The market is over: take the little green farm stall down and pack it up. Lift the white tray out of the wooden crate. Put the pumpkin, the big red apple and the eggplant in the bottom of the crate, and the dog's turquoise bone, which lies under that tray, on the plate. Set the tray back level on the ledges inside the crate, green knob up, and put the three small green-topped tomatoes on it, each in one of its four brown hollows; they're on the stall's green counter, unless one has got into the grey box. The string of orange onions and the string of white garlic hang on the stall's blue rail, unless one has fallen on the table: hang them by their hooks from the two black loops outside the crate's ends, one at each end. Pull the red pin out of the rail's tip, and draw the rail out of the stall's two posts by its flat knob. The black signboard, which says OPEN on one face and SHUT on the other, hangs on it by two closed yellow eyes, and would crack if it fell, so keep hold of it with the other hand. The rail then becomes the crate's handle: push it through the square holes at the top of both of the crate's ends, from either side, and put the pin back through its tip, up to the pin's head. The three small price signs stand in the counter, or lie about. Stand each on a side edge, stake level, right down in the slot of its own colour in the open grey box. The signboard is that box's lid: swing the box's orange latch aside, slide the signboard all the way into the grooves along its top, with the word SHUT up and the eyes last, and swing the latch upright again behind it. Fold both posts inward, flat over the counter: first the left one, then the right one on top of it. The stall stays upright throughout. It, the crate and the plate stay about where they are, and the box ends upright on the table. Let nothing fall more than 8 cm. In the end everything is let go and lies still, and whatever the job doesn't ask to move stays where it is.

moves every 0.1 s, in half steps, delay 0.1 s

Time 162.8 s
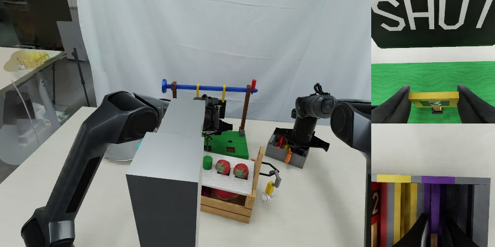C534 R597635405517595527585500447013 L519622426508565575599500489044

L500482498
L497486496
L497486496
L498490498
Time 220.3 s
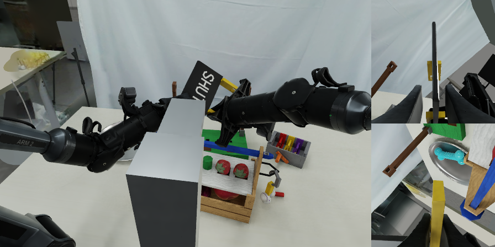C534 R514577373448551569461557428008 L500564373577479561537437432021

L513498506
L506502503
L506502501
L506502499498500502478
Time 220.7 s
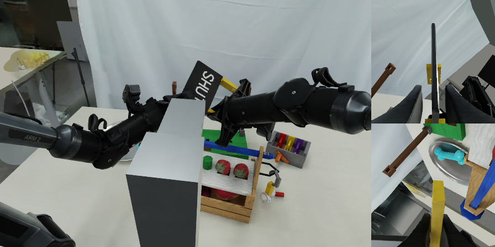C534 R514577373448551569461557428008 L501563375577479561537437432021

L506502499500500502478
L504502499500500502492
L502500500500500500495
L502500500500500500495
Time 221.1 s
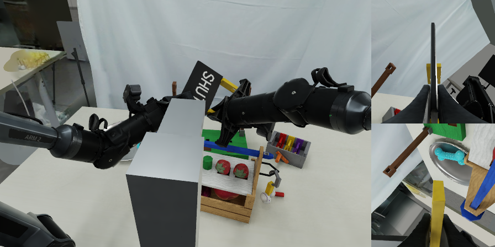C534 R514577373448551569461557428008 L502563375577479561537437432006

L502500500500500500495
hold
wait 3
R500500498500500500515
R500500498500500500515
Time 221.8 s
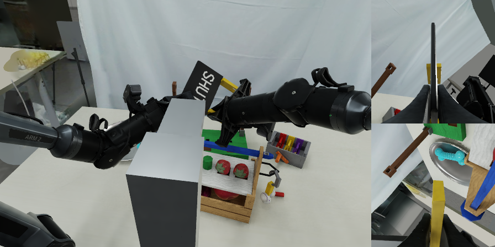C534 R514577373448551569461557428010 L502563375577480561537437432006

R512490486500500502511
R527480474 L498494500
R533474465502500498500 L496492499
R537476464503500494500 L498492498
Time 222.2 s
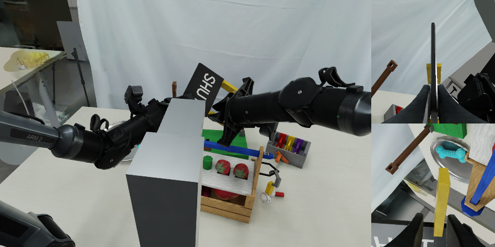C534 R515574371447549569460558429021 L502564375577481561538436433006

R542484482515496478500 L498494498
R546490500529494462500 L498494498
R551490515546490441500 L498494498
R554486525558488427500 L498494498
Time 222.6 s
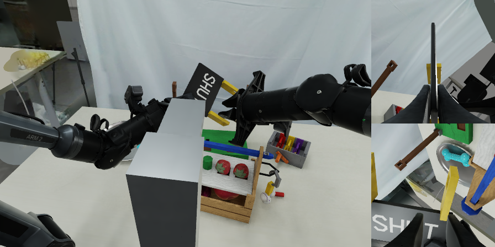C534 R521570368451548573469569434021 L502564375577481561538437433006

R553482533566486420505 L498496500
R550480537567484416505
R544478540575478405500
R542478543582472392500
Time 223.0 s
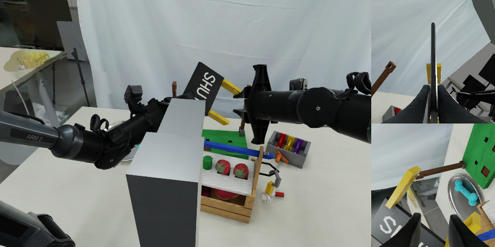C534 R531567374465537586515593466025 L502564374577480561537437432006

R529482534570472405500
R518488526554474424500
R511492521549472429500
R509494519550468424500
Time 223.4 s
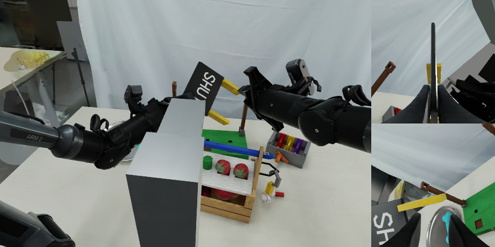C534 R535564379466523591556583501025 L502564374577480561537437432006

R504496518553462418500
R502496514555460416500
R499496510555456418500
R499498506553454418500
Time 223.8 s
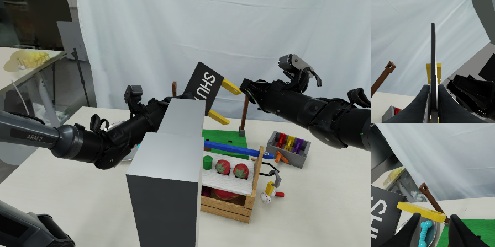C534 R537562383453512588583541539025 L502564374577480561537437432006

R498498502553450420500
R498494498556448422500
R497496494556446427500
R497498492557446431500
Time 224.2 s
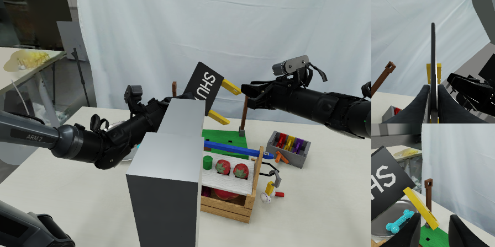C534 R536560383434511575574490567025 L502564374577480561537437432006

R497500490552452442500
R497502490546458451500
R497504494535468463500
R496504499528476470500
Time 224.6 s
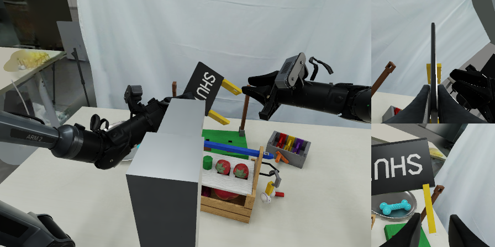C534 R535559382422513561550455574025 L502564374577480561537437432006

R487508508516488484500
R478510515507494491500
R484510514
R494506513
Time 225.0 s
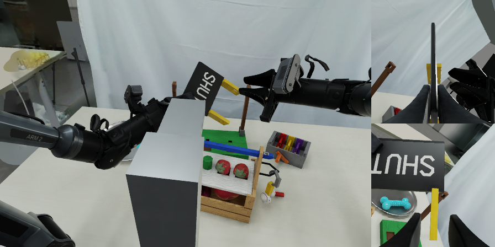C534 R532559382418516555538444573025 L502564374577480561537437432006

R504504512
R506504511
R505506509
R507506509
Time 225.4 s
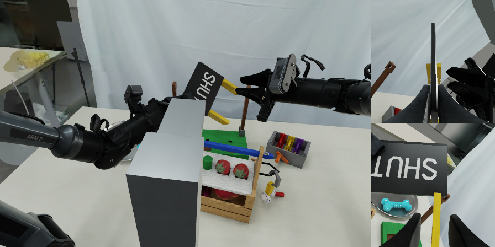C534 R531559383417516554537443574025 L502564374577480561537437432006

R505504507
R503502506
hold
hold
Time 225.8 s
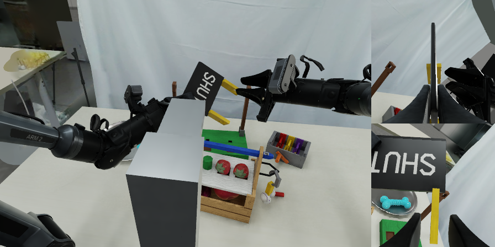C534 R531560384418517555538444573025 L502564374577480561537437432006

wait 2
R487502510
R476506517
R465508525
R461508528
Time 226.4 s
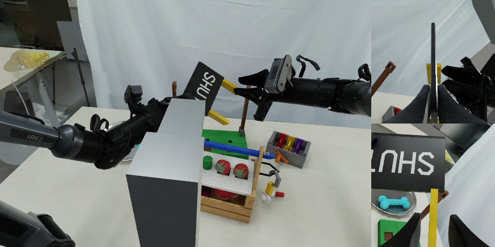C534 R530561386418517555538443573025 L502564374577480561537437432006

R465506525
R471506522
R482504513
R491500505
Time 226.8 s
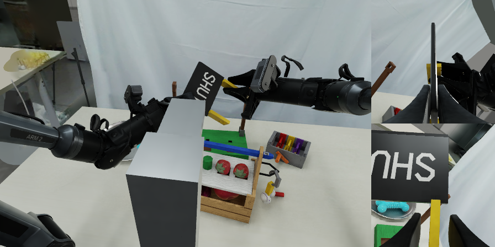C534 R524563390418517555538443573025 L502564374577480561537437432006

R496498501
hold
hold
R500498500500500502474
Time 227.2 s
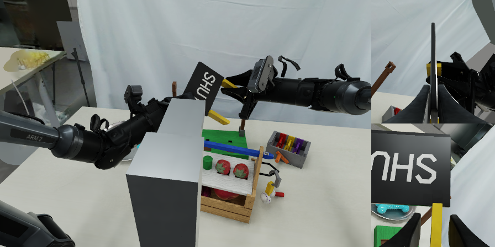C534 R523563390418517555538443573025 L502564374577480561537437432006

R500498500500500502474
R500498500500500500488
R500500498500500500493
R500498500500500500493
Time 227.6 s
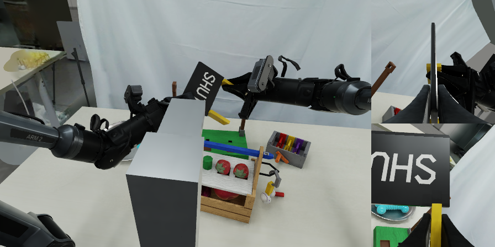C534 R523563390418517555538443573008 L502564375577480561537437432006

R500500500500500500493
L500500500500500500517
L500500500500500500517
L484504488500500502512
L469512478
L464518471
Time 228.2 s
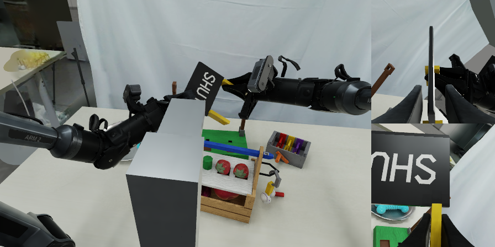C534 R523563390418517555538443573008 L500562374576478561537437432022

L465524467
R510514501488512502493 L470522476499500506500
R523528503476522503493 L472520486499496508500
R545554506459542508493 L465524499498488514500
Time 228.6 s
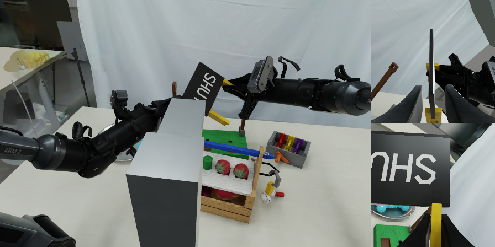C534 R524564391420518557540446574008 L495564370576478562537437432022

R562570508449556511493 L459530508497482519500
R574582506444568516493 L445540524494470531500
R581584503442576520493 L436544533494462541500
R587582498445580526493 L416548548488452558500
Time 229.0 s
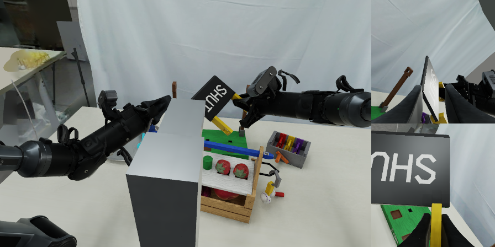C534 R536579392443536574569472566008 L486565372568485571553442438022

R590580493450582529493 L399550561484444571500
R591578487454582531493 L375548562466442588500
R590576481456584530493 L359550558451444596500
R591576475460586530493 L370546534445458582500
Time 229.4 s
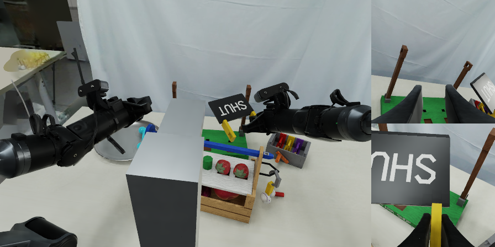C534 R549592391470550581593497536008 L470570381546514588584462462022

R591576469464588529493 L392544509445474570500
R593578461465588525493 L418540489445490554500
R595584454467590523493 L431536483444496544500
R590588449467580511493 L445532483454500535500
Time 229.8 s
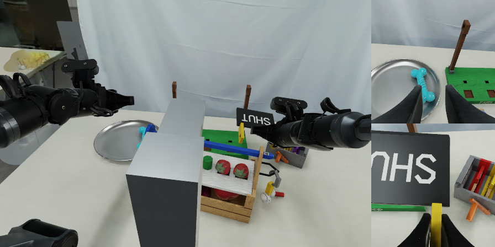C534 R564604385501565576598515486008 L452572384520548585598488484022

R585588446468570502493 L459530483461502526500
R575578447470544488493 L476524489474502516500
R566568450473524480493 L491520491485502508500
R546554471479508481493 L497516494491502505500
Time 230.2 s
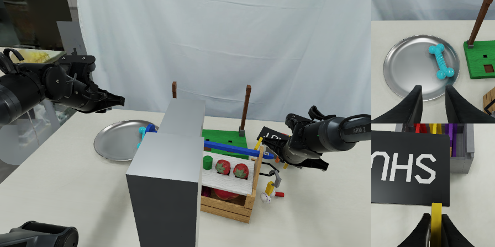C534 R577620376526578557586509449008 L446575383512565575599498486022

R535544489488500484493 L497514494493502505500
R527532504494498489493 L497514494492502503500
R522528511499498492493 L499514494492502503500
R516516510 L499510496494500503500
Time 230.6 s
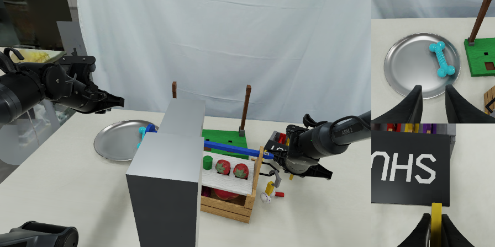C534 R581626375531579553585501448008 L446575383512566575599499485022

R507506507 L500506498
R505500505
R505498503
R505498503
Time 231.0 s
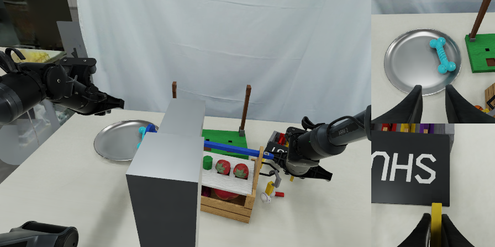C534 R582627375532579553585501447008 L445576382511567573599499486022

R505498503
hold
hold
hold
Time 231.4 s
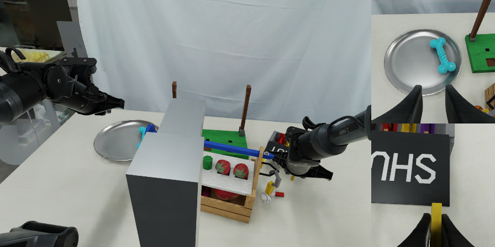C534 R583627376532578553586500448008 L445576382511567573599499486022

hold
hold
R498506498
R497512496
R497514496
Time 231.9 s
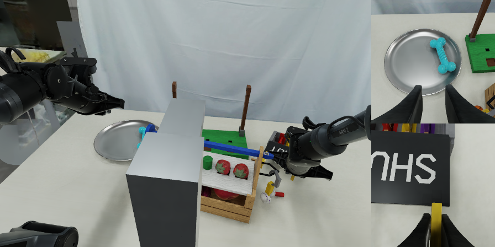C534 R583627376532578554586500448008 L445576382511567573599499486022

R495514495
R495514497
R495514497
R495512497
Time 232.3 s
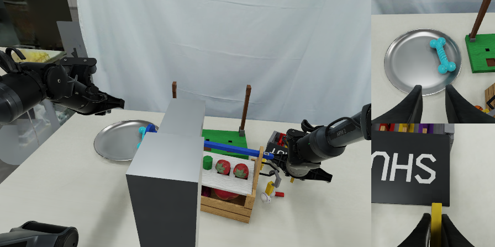C534 R583629376532578553585500448008 L445576382511567573599499486022

R495512495500498498493
R497508494
R497506496
R497502496
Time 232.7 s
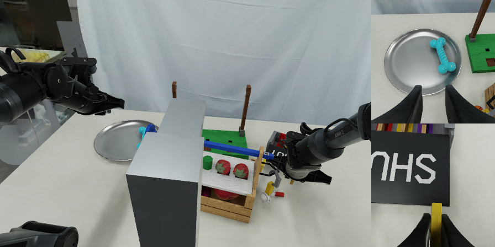C534 R583631375532578554586500448008 L445576382511567573599499486022

R495502497
R497502496
R497502496
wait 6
R505500505502502500493
R512498512
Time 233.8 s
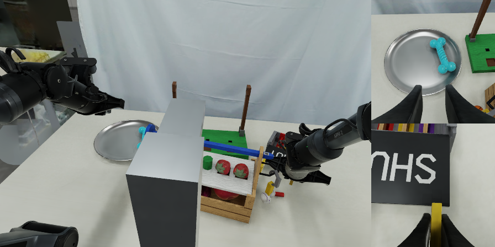C534 R583631375532578554586500449008 L445576382511567573599499486022

R515498520
R516496526
R518496530
R518496530
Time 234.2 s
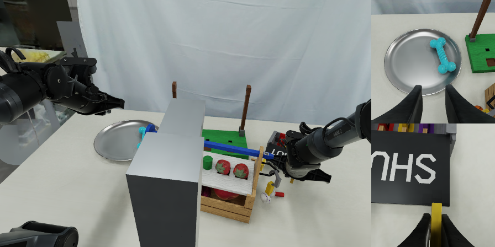C534 R584631378533577554586499449008 L445576382511567573599499486022

R516496528
R516498528
R511498521
R508498513
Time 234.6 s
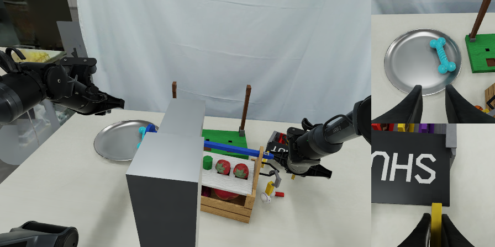C534 R586631381533577554586499449008 L445576382511567573599499486022

R503498510
R503498508
R503498508
R503498508
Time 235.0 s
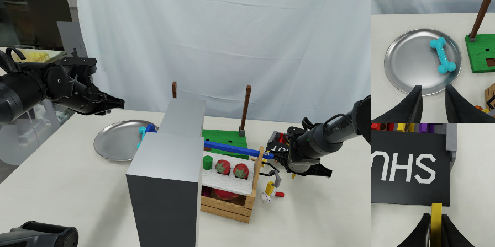C534 R586631381533577554586499449008 L445576382511567573599499486022

R503498508
R503498506
hold
hold
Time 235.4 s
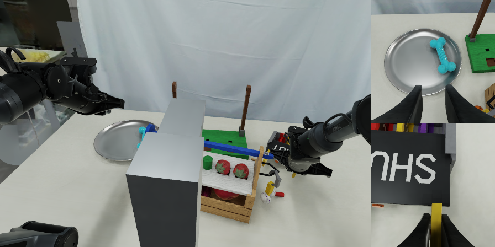C534 R587631382533578554585500448008 L445576382511567573599499486022

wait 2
R498498500500500500518
R500498500500500500518
R490482489500500500513
R483466476
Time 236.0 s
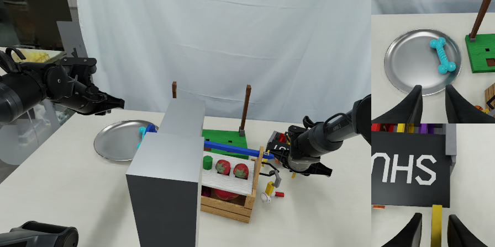C534 R587630382533577554585500448024 L445576382511567573599499486022

R478456471
R482460470
R487474482488504500500
R489482493478508503500
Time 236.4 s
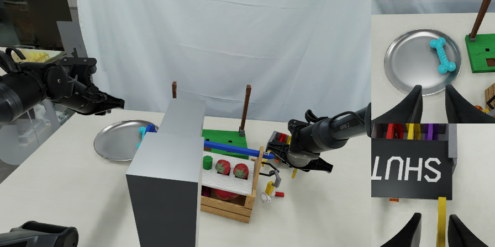C534 R584623380532577555585502448024 L445576382511567573599499486022

R485488510463510513500
R483494521450510521500
R474508520443502528500
R472516514444494534500
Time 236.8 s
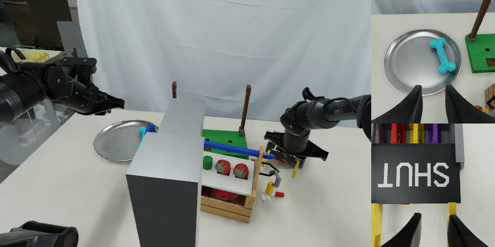C534 R581620385528588539582499443024 L445576382511567573599499486022

R471522508456488530500
R473526508469486527500
R480542501482490517500
R487558496491494507500
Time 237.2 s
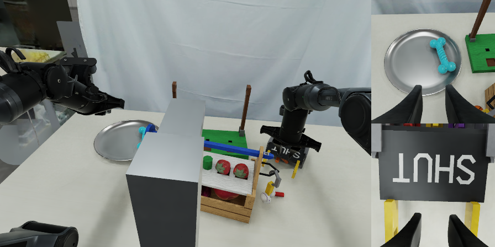C534 R577623388512597519585501447024 L445576382511567573599499486022

R500552500
R509540509
R517522520
R520510529
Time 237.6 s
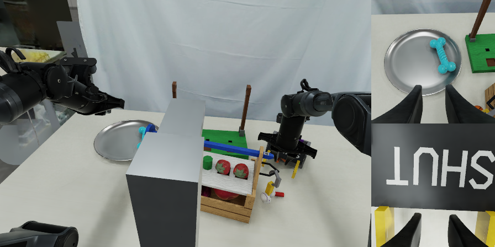C534 R577630388509598516585500448024 L445576382511567573599499486022

R521502535
R523500535
R522500529
R522502525
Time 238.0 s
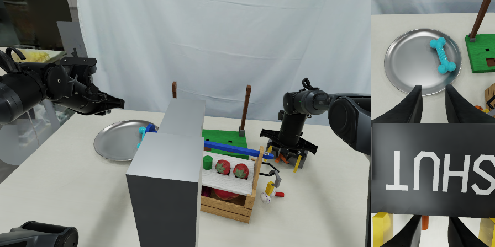C534 R581631395509598518585501448024 L445576382511567573599499486022

R517502518
R514502514
R509502505
R506502503
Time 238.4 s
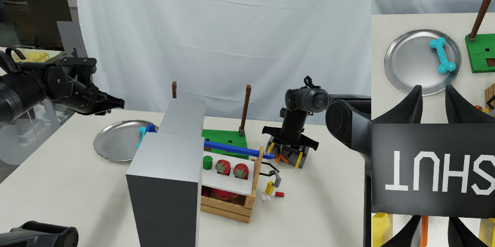C534 R583631398509598516585501448024 L445576382511567573599499486022

R506502503
R506500503
R506500503
R505500503
R505500503
R505500503
R505500503
R505500503
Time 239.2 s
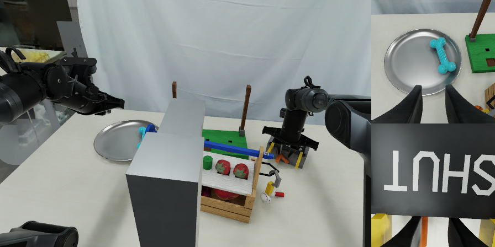C534 R583631398509598516586501448024 L445576382511567573599499486022

R503498504
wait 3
R495488493
R487476482
R485466478504504499500
R480462473504504497500
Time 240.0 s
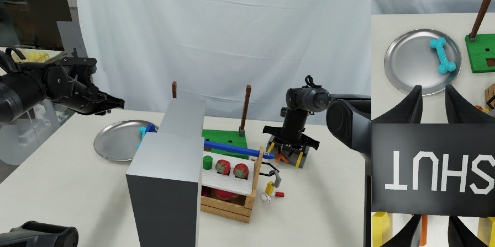C534 R583630398509598517586501448024 L445576382511567573599499486022

R476478473513514494500
R474494473523522489500
R466506474541526490500
R464510475553526491500
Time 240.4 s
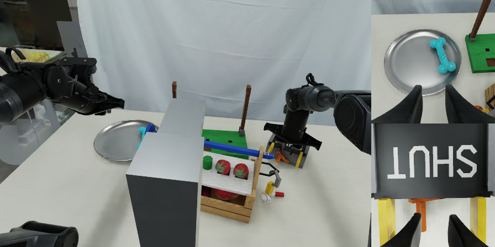C534 R582626394517594529579504439024 L445576382511567573599499486022

R464508477552518499495
R467504478543510504495
R471500482529502506500
R479500483519500505500
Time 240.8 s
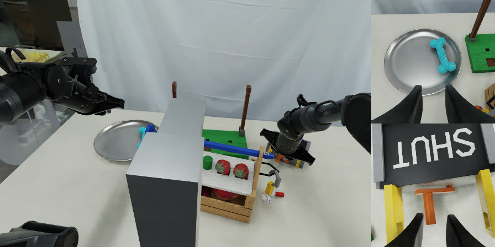C534 R578627392521583552574521436021 L445576382511567573599499486022

R484500486508500503500
R488502486
R490502485
R492504485
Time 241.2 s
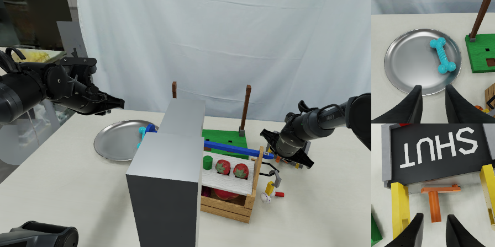C534 R577627393520580556573526437021 L445576382511567573599499486022

R494504485
R494504485
R494504487
R499502490
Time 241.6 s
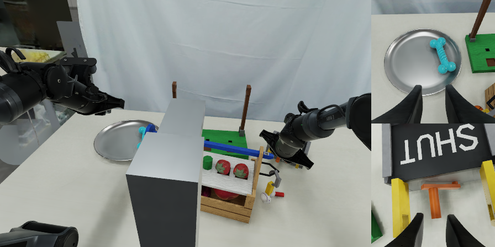C534 R576627392520580556574526438021 L445576382511567573599499486022

R501502494
R504500497
hold
hold
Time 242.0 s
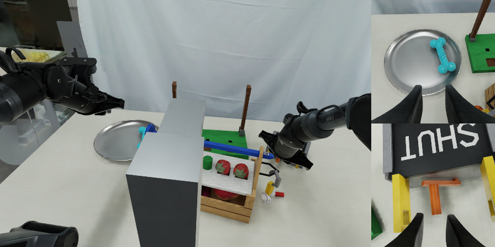C534 R576627391520581556574525438021 L445576382511567573599499486022

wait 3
R503514510
R507526519
R508538527502500502500
R510544531503500504500
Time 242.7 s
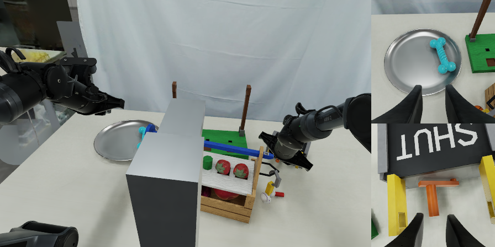C534 R577629392521581555574524437021 L445576382511567573599499486022

R508538531505500505500
R504530530
R508512515500498498500
R512500502495498491500
